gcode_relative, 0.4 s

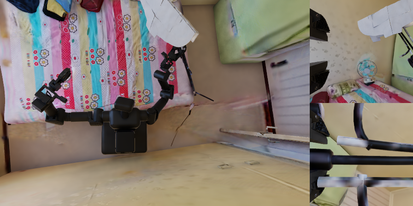R 615 -501 626, 74 -61 28, -64 -53 55, 45. L 316 384 810, 78 -60 -16, -8 15 -98, 39. Camera -25 8 2223, 8 -15 -98, -2 -99 15

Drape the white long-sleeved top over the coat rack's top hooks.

T1 G91 G1 X15.5 Y-33.4 Z8.8 A4.6 B2.9 C3.0 S0.0
T2 G91 G1 X0.0 Y0.0 Z0.0 A0.0 B0.0 C0.0 S39.8
